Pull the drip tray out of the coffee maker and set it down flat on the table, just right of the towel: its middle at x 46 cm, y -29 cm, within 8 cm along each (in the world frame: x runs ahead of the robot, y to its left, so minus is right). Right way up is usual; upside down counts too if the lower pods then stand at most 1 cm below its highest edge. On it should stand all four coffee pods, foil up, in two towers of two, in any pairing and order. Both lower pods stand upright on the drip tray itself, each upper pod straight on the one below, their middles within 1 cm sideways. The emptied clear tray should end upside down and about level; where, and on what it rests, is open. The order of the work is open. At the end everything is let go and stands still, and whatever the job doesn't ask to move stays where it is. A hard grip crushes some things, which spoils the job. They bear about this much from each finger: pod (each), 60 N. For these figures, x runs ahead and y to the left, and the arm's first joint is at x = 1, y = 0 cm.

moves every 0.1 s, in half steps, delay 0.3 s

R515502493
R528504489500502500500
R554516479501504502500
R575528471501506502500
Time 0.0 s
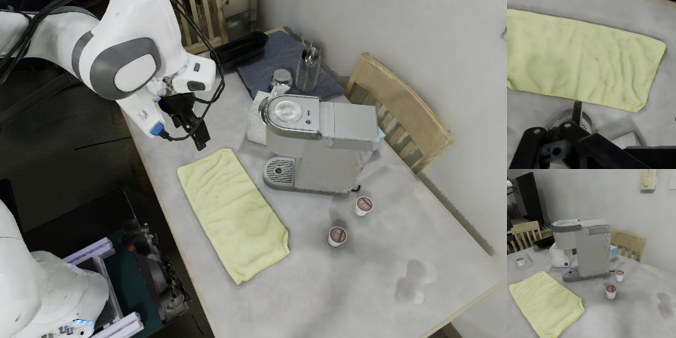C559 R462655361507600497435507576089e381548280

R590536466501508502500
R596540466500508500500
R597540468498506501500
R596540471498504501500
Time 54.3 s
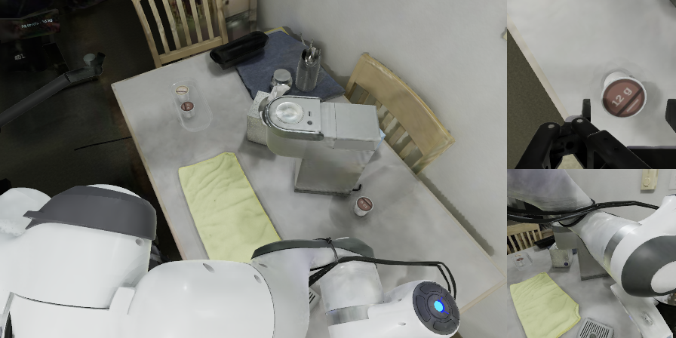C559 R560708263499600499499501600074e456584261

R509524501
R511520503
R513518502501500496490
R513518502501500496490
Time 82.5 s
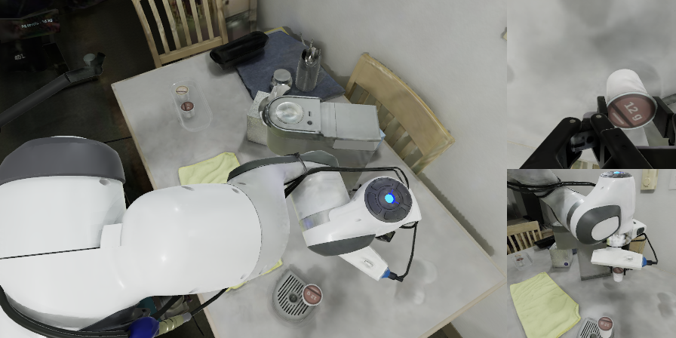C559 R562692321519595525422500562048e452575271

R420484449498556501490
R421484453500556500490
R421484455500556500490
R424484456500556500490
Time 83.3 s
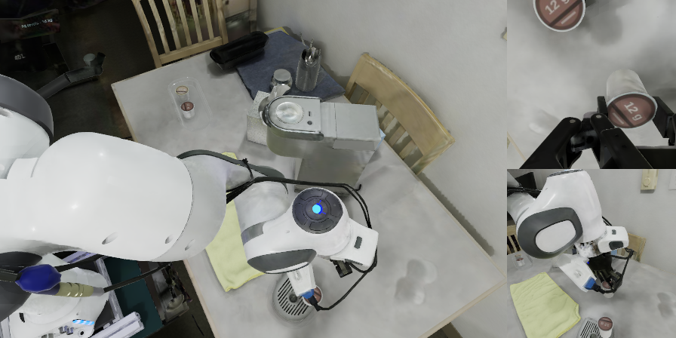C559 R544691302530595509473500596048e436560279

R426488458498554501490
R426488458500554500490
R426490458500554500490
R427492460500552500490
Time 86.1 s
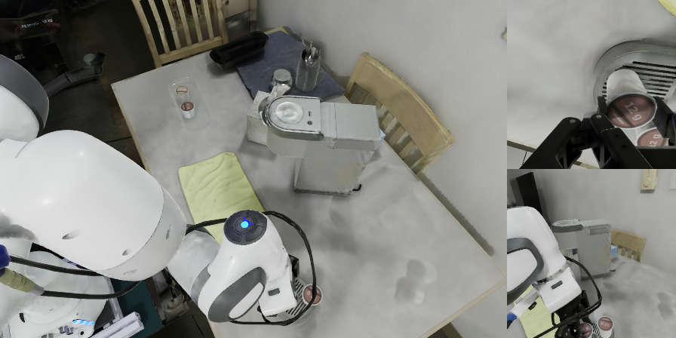C559 R518706281526595485554499584048e432558284

R506508505
R504504501
hold
hold
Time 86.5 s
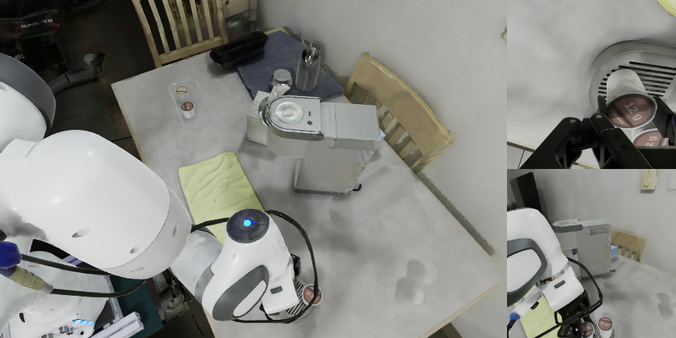C559 R519707282526595485552499585048e434559284

R497498497
R495498497
R495498497
R495498497
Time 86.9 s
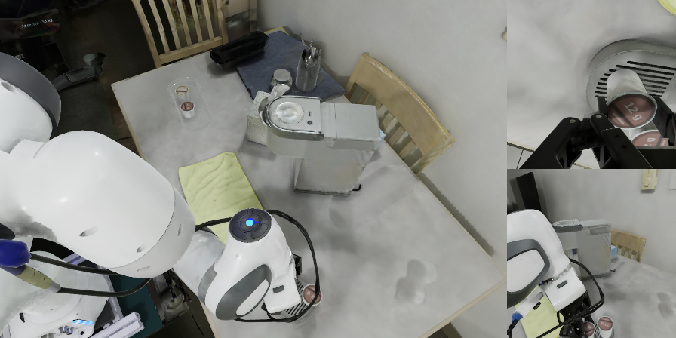C559 R520707282526595484552500585048e434559284

R495498497
R495498497
R496498499
R496498499
R496498499
R498498499500500500527
R498498501500500500527
R498498501500500500527
R498496501500500500520
R494476506500500500511
R486454510
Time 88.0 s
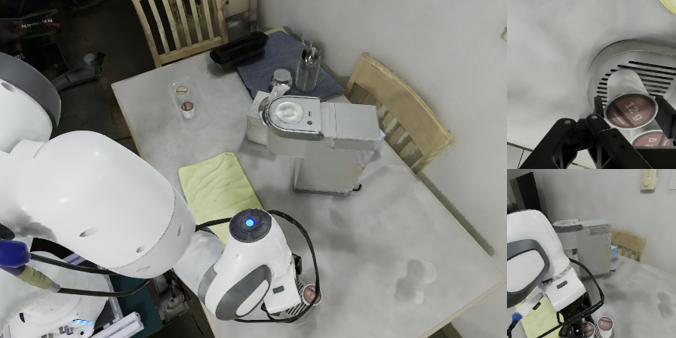C559 R520707282526595484552500585058e434559284

R475436528500494500500
R463426545500488500500
R454440560500476500500
R448456570499466502500
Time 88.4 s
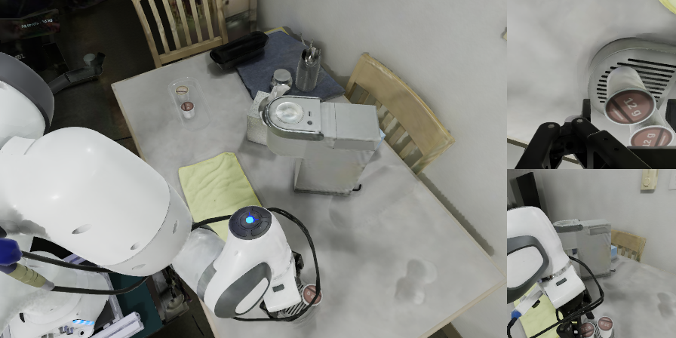C559 R519705282526595483552500585074e432558284

R444476578499460502500
R447488585499458504500
R462494566501468502500
R467494569501466502500
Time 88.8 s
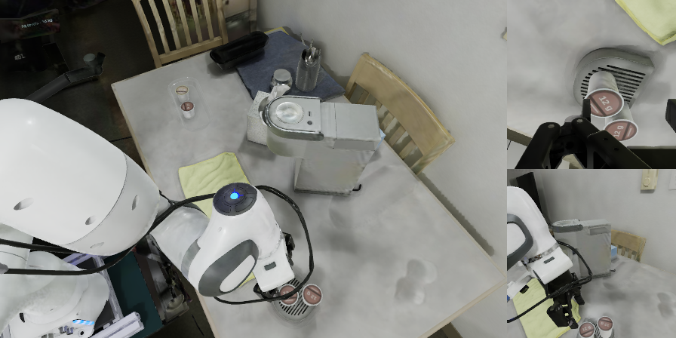C559 R515697291528595486542501591074e423553285

R468494575501464502500
R478494563502470499500
R472494573504468499500
R470494580504464499500
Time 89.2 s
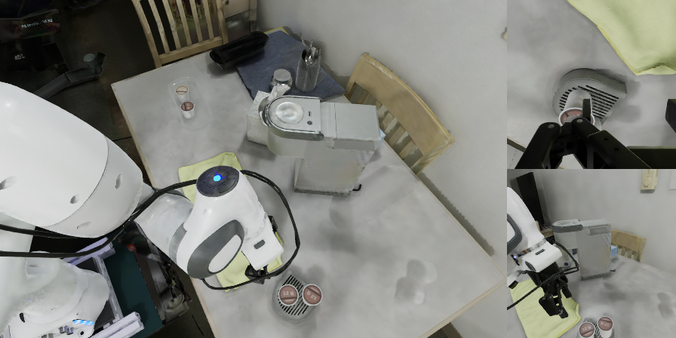C559 R508697301528595489525504597074e418552286

R476494566504470499500
R472494573502466501500
R470494580502462501500
R479494567504470499500
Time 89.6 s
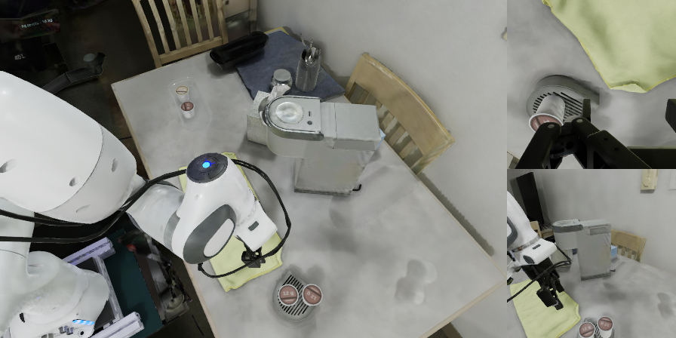C559 R504697310529596492510505599074e417551288

R475494575504468499500
R470494580504464499500
R476494566504470499500
R473492575504468501500
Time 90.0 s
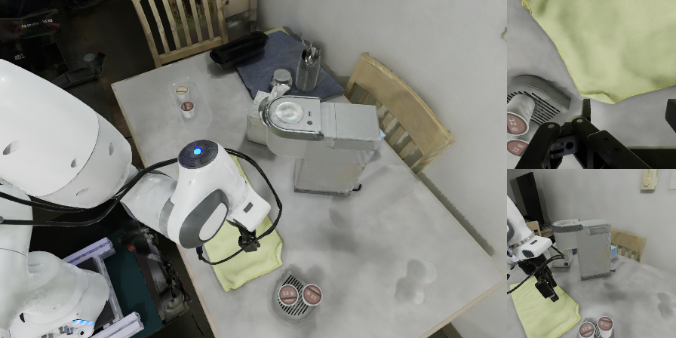C559 R499697320528596496494506600074e415551290

R471492582504464501500
R477492568504472501500
R473492575504468499500
R470494580504464499500
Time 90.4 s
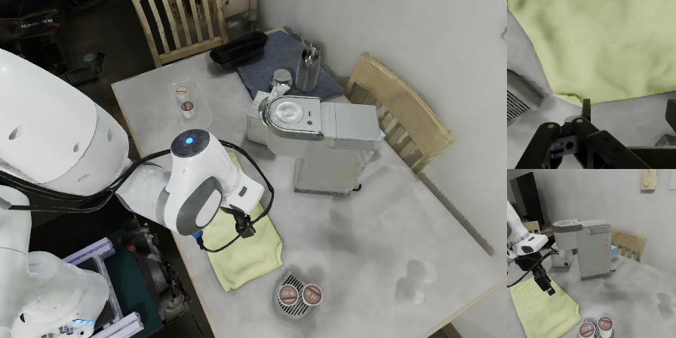C559 R495697329528596499478507597074e415551291

R478494565504472499500
R475494575504470501500
R471494582504466501500
R477496570504472501500
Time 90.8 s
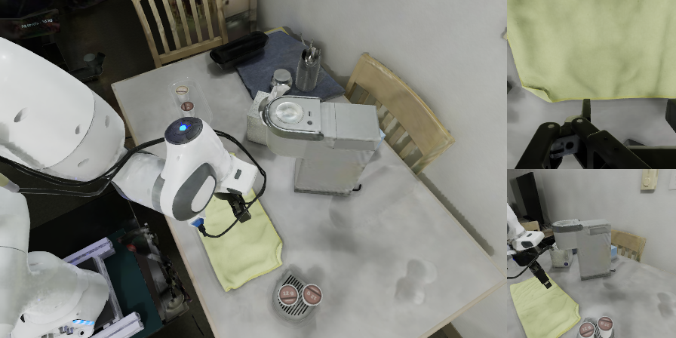C559 R491697338527596503463508593074e414551293

R476496578504468501500
R476498585504464501500
R484498572504470501500
R482498583505468503500
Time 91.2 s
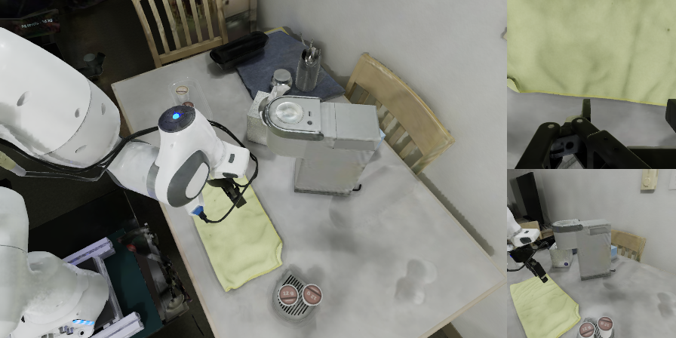C559 R486697347525597506450508586074e413551295

R480500592505464503500
R487502579505472503500
R483504587503470503500
R481504594503466503500
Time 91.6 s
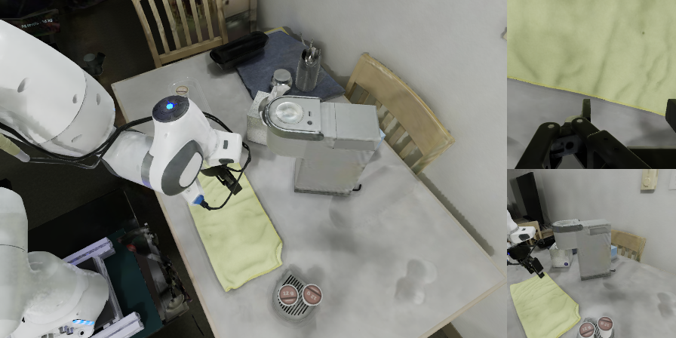C559 R481696355523597510436508577074e412551297

R487504579503472503500
R483504587501468504500
R480504592501466504500
R487504579501472504500
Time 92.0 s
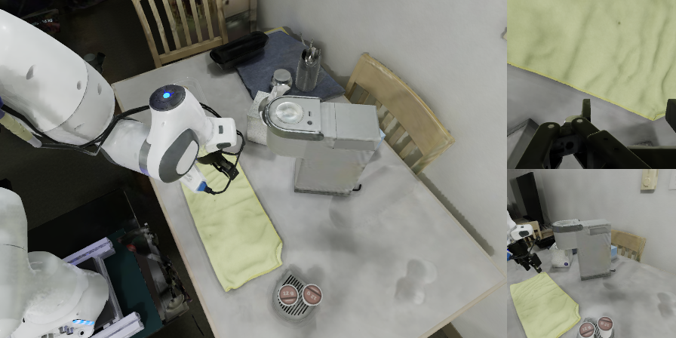C559 R477696365521597513425508566074e413552299

R481504587501470504500
R477506595502466506500
R483504581502472506500
R479504590502470506500
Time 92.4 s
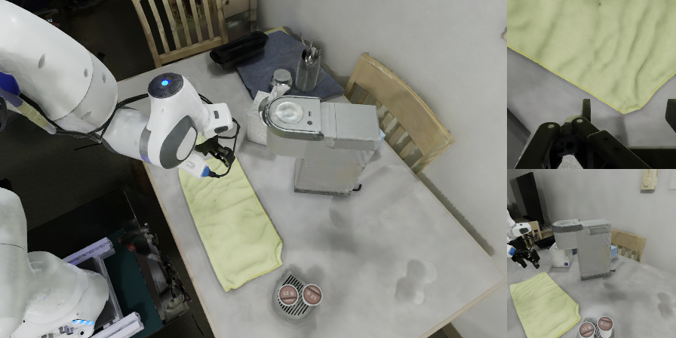C559 R473696374519597515416508553074e415553301

R477504595502466506500
R483504582504472505500
R478504591504470505500
R475506597502466506500
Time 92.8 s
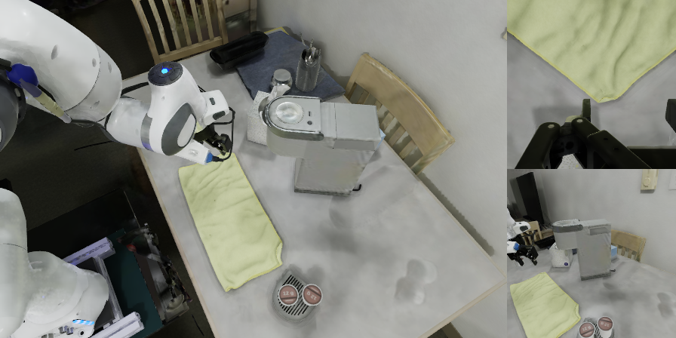C559 R469697383515598516408508539074e417554304

R482504583502472506500
R476504593504470505500
R474504598504466507500
R482506583504472505500
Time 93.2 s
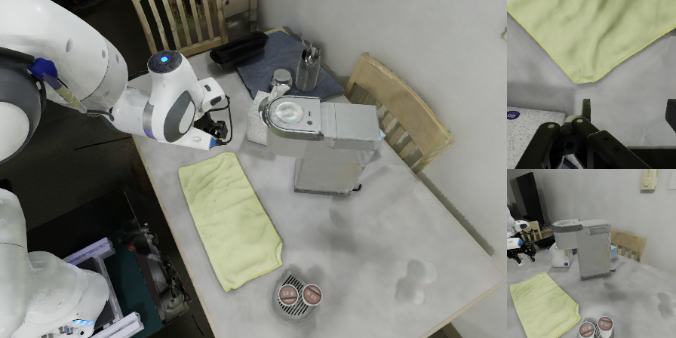C559 R464697393512598517403508524074e420556306

R478506591502470506500
R475506597502466506500
R482504585502472506500
R479504594504468505500
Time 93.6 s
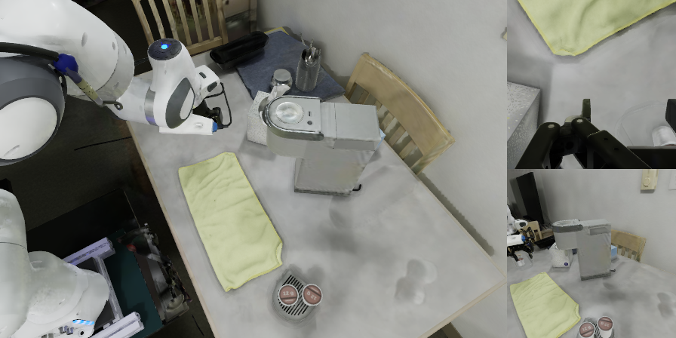C559 R460697402508598518401507509074e423558310

R476506599504464505500
R482506585504472505500
R478506592502470508500
R474506600502464508500
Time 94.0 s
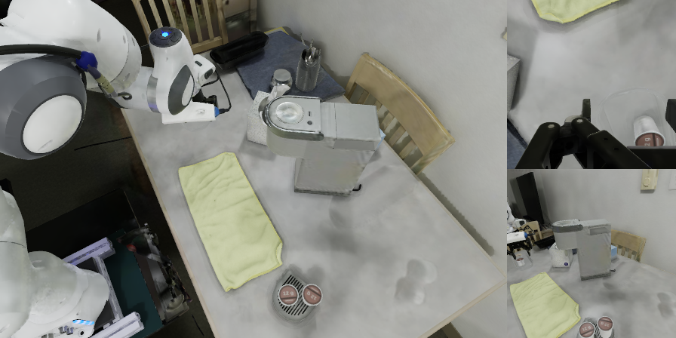C559 R456697411505598517400506494074e426561313

R481506587504472505500
R477508595504470505500
R474508600502466506500
R480508586502472508500
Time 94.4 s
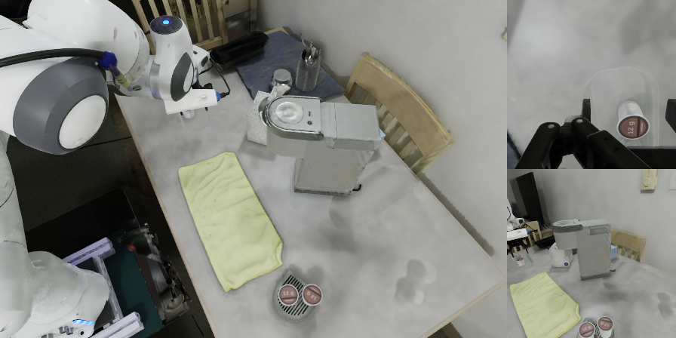C559 R451697421501599516403504478074e430565317

R477506595504470507500
R476508599504466507500
R482508585504472507500
R476510593502468508500
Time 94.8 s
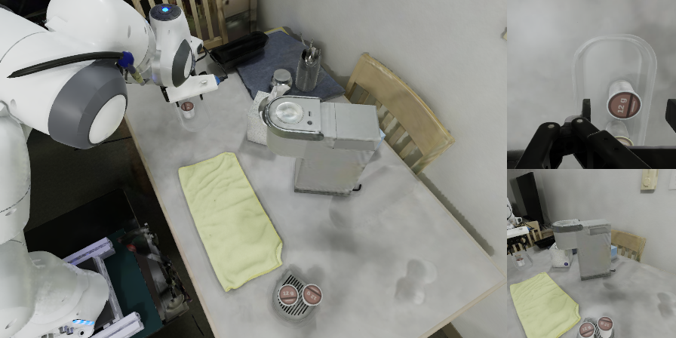C559 R446697431497599515408503462074e433570323

R477512595502468508500
R482512585502472508500
R482520583504474507500
R485526574504476507500
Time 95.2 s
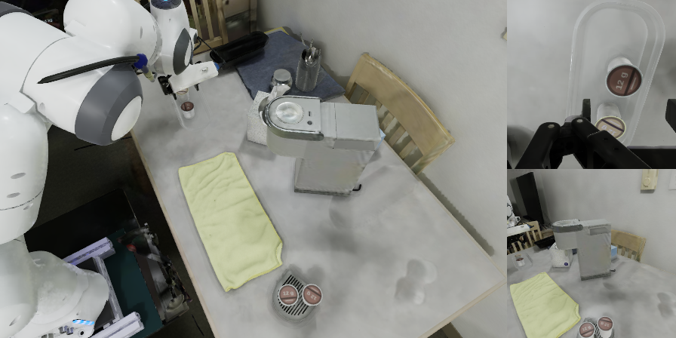C559 R443697439494599513414502449074e435575327

R490524564504480507500
R494530554504488507500
R498532547504494507500
R500532540504496505500
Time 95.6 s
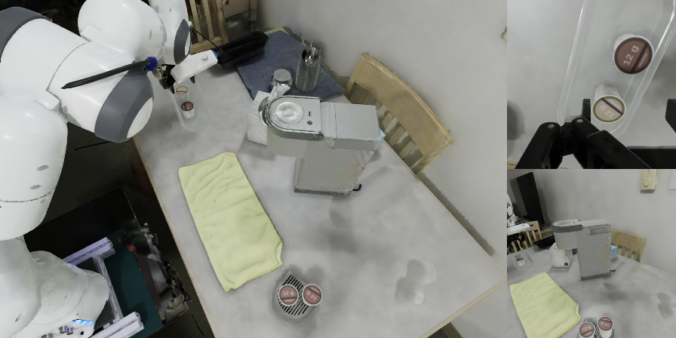C559 R439698447492599512422501438074e436581332

R501532537504498505500
R500530535
R502526533
R505526530
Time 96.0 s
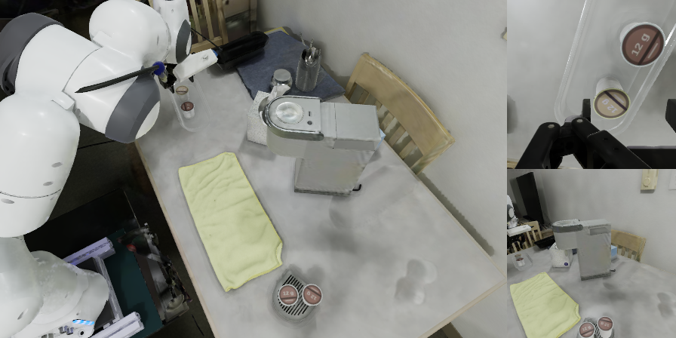C559 R438701450490599511424500435074e437585335

R506528527
R508524525
R509520522
R509516522
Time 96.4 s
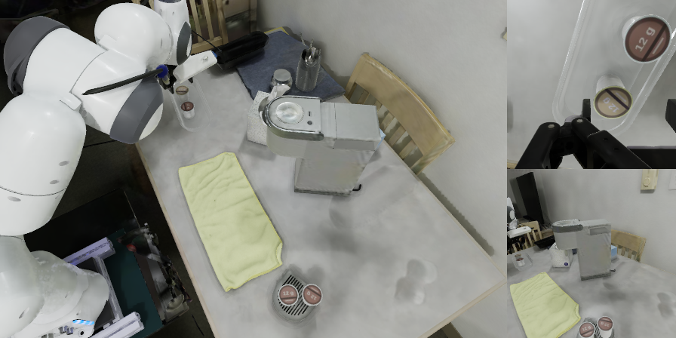C559 R437704451489599511425499434074e437588337

R510512524
R510512524
R509512522
R506512521
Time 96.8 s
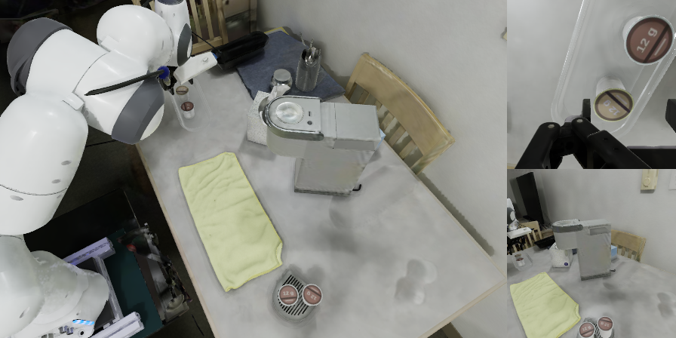C559 R437705451489599511425499434074e437589338

R503510516
R500506513
R498500507
R499498502
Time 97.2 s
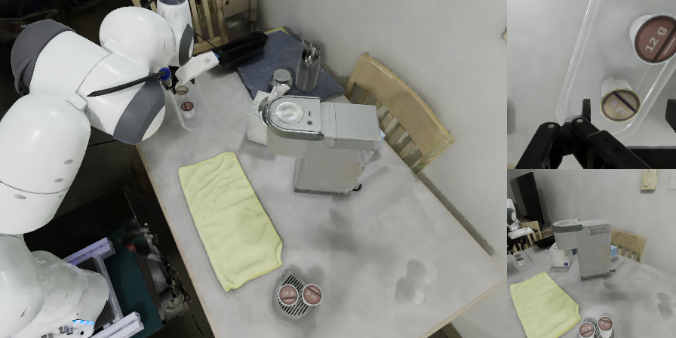C559 R438706453489599511424499435074e437590338

R498496499
R499496498
R499496496
R499496496
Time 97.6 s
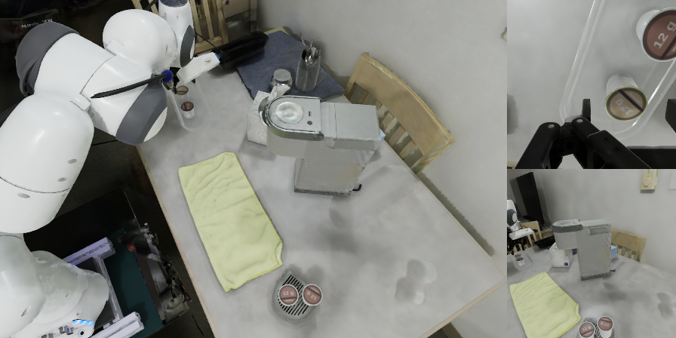C559 R438707455489599513424500434074e438591339

R499498496
R499498496
R501498496
R501498496
R492508502
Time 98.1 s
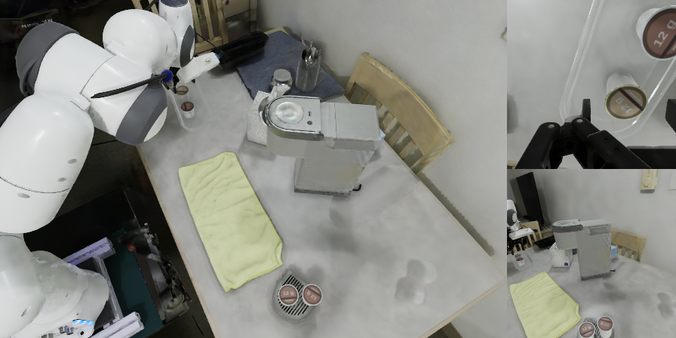C559 R438706455488598513424499435074e438591339

R487516506
R484520509
R486526510
R488530510
R493532511
R495532512
R497530511
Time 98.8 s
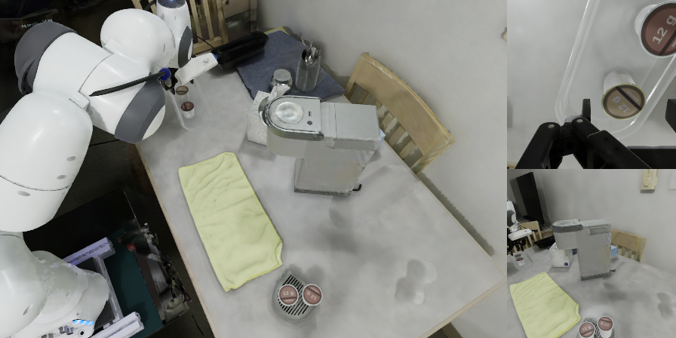C559 R436708455489599512425500434074e437592340

R498528513500504500490
R498526513500504500490
R498520513502502499493
R500516513
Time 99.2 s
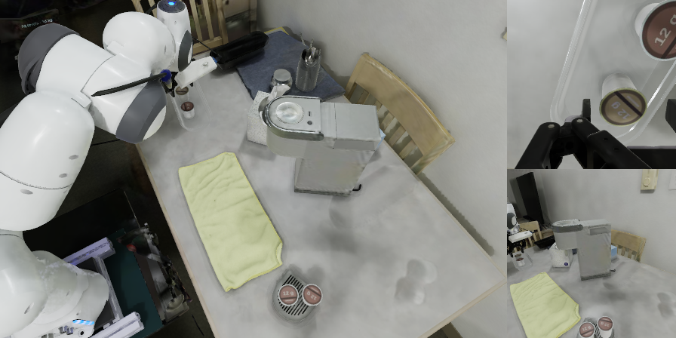C559 R435711455488599512425499434073e437593341

R499512511
R501512510
R500512508
R500512508
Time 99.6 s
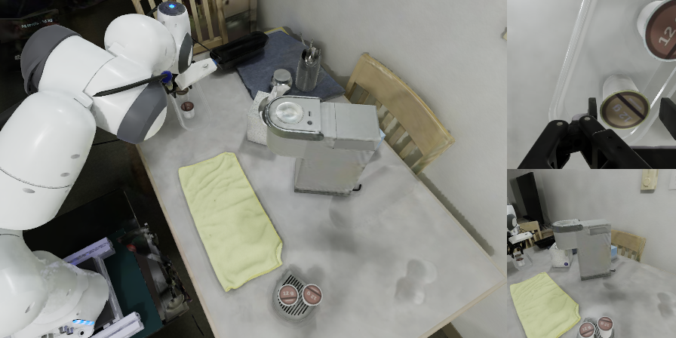C559 R435713456488598513425500434064e437594342

R500510508
R500508508
R500504506
hold
hold
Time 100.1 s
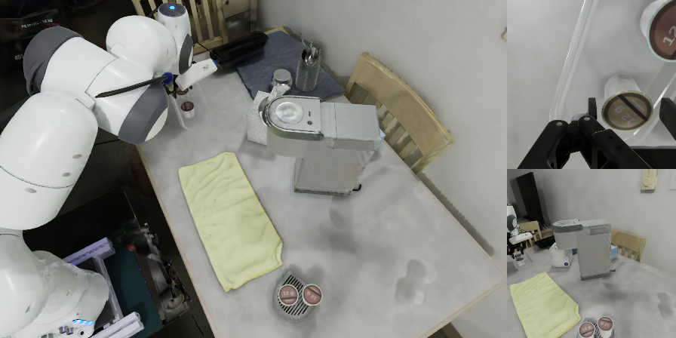C559 R435714456488598513425500434064e437595342

hold
R499496498
R499498496
R499498496
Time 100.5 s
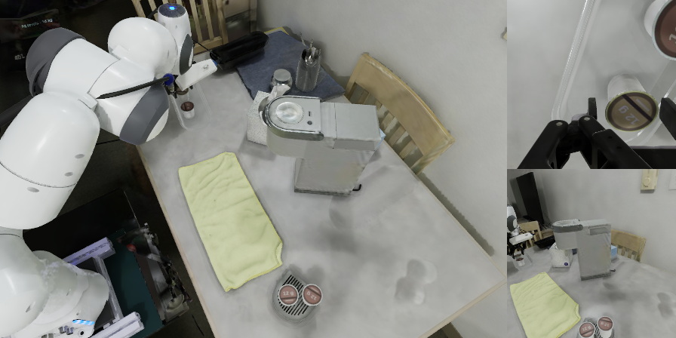C559 R435715457489598513425500434064e437596343

R499498496
R499498496
R499498496
R499498496
R499498496498500501460
R499498496498500501460
R501500496498500501460
R501500496498500501460
R501500496498500501460
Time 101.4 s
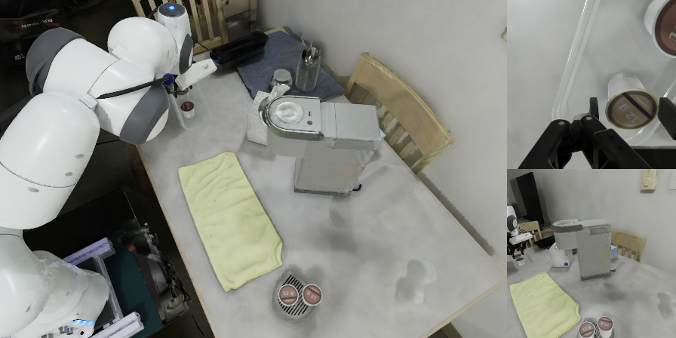C559 R435714457489598514424500434057e437596343

R501500496498500501460
R501500496498500501460
R501500496
hold
